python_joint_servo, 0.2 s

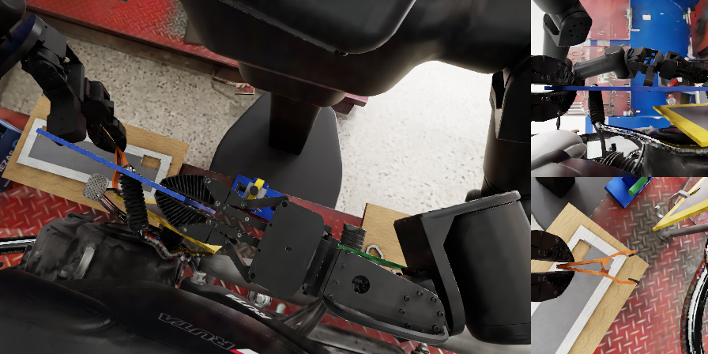R joints 28 -126 53 -142 -69 -16 -26, 162 -342 231, 32 17 -93, 55 -83 4, 11. L joints -22 31 -12 -150 -120 -58 38, 236 -73 594, -12 -99 -10, 99 -13 0, 5. Camera 246 31 926, -16 -5 -99, -30 95 0
right.servo_j([0.491, -2.191, 0.921, -2.486, -1.199, -0.279, -0.453])
right.gripper.move(0.011)
left.servo_j([-0.392, 0.543, -0.216, -2.619, -2.102, -1.014, 0.670])
left.gripper.move(0.005)

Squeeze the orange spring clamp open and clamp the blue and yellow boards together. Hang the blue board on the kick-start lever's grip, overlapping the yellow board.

right.servo_j([0.365, -2.518, 1.083, -2.567, -1.070, -0.410, -0.304])
right.gripper.move(0.000)
left.servo_j([-0.344, 0.582, -0.182, -2.634, -2.095, -0.982, 0.633])
left.gripper.move(0.000)
